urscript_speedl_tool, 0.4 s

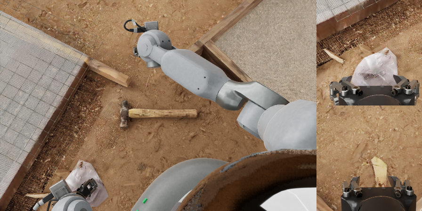R -36 1181 619, -9 90 43, 99 3 13, 67. L -261 1165 117, -20 93 30, 83 0 56, 97. Camera 1247, 0 95 33, 100 0 0

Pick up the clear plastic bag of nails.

speedl(in_tool([-0.002, 0.015, 0.048, -0.02, 0.00, 0.01]), a=5) # right
rq_move(81) # right
speedl(in_tool([-0.011, 0.008, 0.026, 0.00, 0.00, 0.00]), a=5) # left
rq_move(0) # left
